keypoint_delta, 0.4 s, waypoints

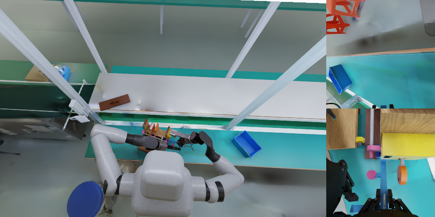R 140 1075 297, -37 92 16, 35 -2 94, 14. L 126 1056 237, 73 68 1, -66 71 26, 27. Camera 1196, 1 87 49, 100 -2 0

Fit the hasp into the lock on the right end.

R500500500502500504498501495 L509509501495503503501498500
